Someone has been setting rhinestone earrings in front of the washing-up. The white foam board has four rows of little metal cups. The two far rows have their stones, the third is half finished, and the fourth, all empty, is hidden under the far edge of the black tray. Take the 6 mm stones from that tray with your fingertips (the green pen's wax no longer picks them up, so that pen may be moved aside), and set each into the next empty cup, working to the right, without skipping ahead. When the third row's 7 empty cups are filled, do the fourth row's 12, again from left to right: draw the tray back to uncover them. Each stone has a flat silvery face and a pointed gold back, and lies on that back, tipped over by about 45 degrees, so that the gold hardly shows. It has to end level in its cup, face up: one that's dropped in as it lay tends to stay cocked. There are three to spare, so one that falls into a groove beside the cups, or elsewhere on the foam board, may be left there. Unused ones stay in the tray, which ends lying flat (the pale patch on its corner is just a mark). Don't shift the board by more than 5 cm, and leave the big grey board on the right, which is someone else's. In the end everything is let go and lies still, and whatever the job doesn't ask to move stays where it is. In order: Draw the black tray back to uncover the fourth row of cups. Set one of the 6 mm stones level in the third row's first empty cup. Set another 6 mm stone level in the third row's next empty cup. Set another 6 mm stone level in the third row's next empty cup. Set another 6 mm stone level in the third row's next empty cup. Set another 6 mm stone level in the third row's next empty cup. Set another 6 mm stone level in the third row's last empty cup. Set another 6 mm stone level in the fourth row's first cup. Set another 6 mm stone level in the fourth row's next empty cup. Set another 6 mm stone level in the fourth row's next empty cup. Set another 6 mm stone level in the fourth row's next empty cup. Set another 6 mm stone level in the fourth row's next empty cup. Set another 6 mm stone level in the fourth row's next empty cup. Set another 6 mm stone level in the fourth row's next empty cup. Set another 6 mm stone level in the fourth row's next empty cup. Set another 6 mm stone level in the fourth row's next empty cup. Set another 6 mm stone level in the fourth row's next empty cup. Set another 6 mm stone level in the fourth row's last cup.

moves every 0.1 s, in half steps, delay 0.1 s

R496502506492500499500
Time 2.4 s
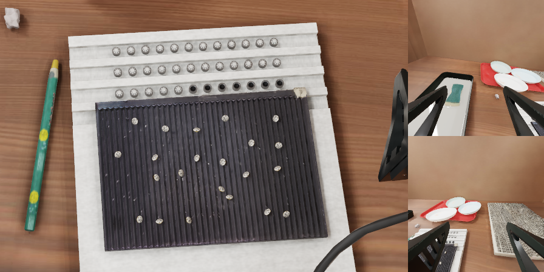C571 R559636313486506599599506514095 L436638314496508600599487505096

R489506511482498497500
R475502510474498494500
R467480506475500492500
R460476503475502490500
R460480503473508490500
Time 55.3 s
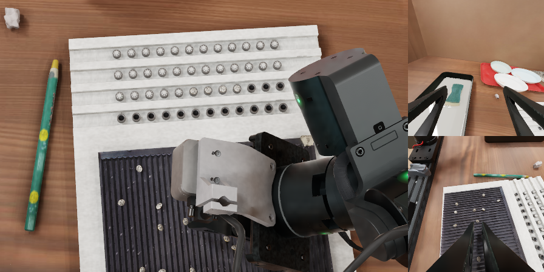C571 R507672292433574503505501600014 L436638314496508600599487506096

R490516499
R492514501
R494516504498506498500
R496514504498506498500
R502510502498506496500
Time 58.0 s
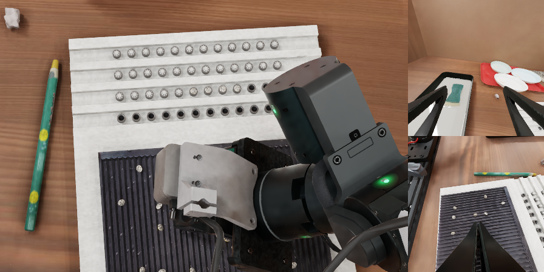C571 R505675291436577500506505600004 L436638314496508600599487506096

R510456555510480471500
R510456585516476473500
R517468598516476475500
R519478588515478481500
R522486586513476481500
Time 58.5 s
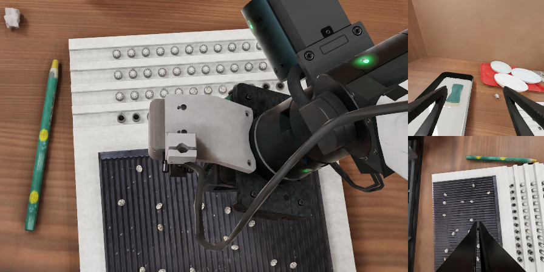C571 R511671300458590494499506600004 L436638314496508600599487506096

R523490588512476479500
R520494586511478481500
R518500578513480483500
R517504565511482485500
R516506557507484486500
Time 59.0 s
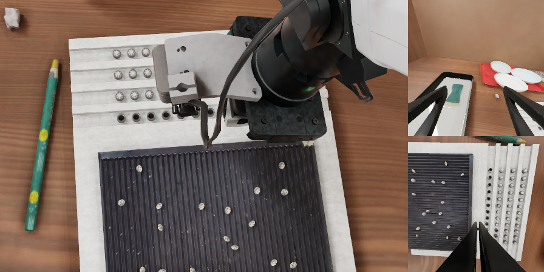C571 R517671315475597494488503599004 L436638314496508600599487506096

R512506551507488490500
R509504545506490494500
R503500534504492496500
R498504526502492496500
R494508522502494498500
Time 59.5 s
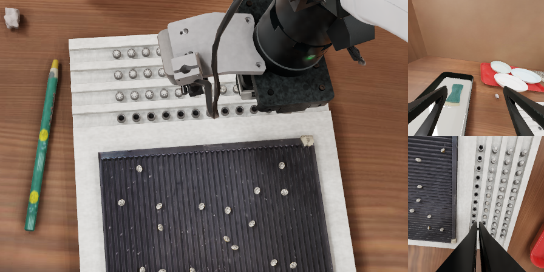C571 R520673322485599496482501598004 L436638314496508600599487506096

R495510518502494496500
R491512515504492496500
R489512517504492496500
R487508515504492498500
R483504515502494502500
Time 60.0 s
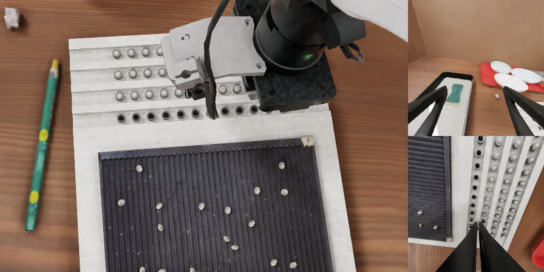C571 R523677322492600496480503598004 L436638314496508600599487506096

R481498515504496506500
R479496514503496508500
R479494512501496508500
R479496510501496508500
R481496509501496508506
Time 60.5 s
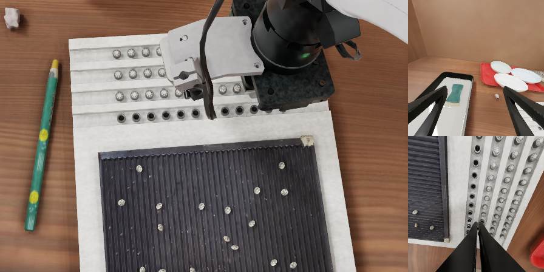C571 R523677324494600497479502598004 L436638314496508600599487506096

R486498501500498506500
R488498499
R492498501
hold
hold
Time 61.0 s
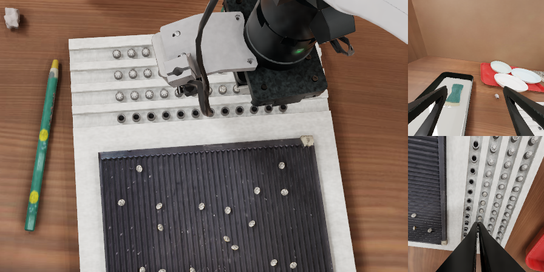C571 R521677324491600497478501597004 L436638314496508600599487506096

hold
hold
R502500500500500500514
R502500500500500500510
hold
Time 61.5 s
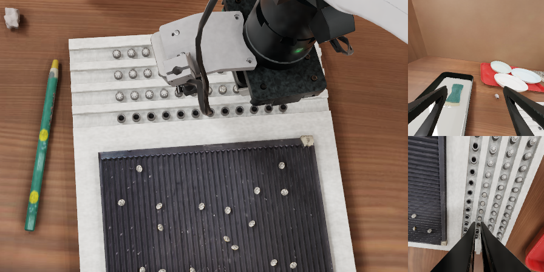C571 R520677324491600497478501597013 L436638314496508600599487506096

hold
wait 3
R500490498500500498500
R500480498500500496500
R505468486503500492500
R510458473505502490500
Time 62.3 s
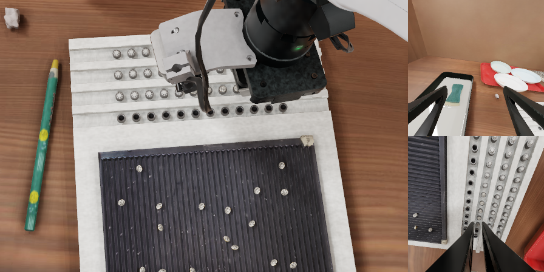C571 R520676324491600496477502597014 L436638314496508600599487506096

R520458451507502486500
R529458440509504489500
R533476438505506488500
R532492442501506486500
R530500446501506486500
